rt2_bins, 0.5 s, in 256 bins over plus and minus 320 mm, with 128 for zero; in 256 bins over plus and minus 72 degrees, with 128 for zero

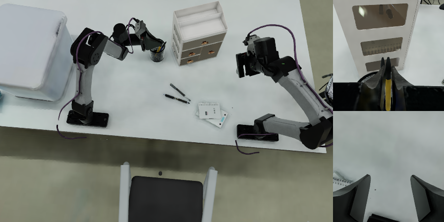R 245 -306 201, 62 18 -77, 36 -93 8, 67. L 397 99 139, 11 -99 8, -99 -11 1, 9. Camera -301 20 1036, 35 1 -94, 8 -100 2

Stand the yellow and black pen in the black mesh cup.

0 128 128 128 128 128 128 60 128 128 128 128 128 128 255
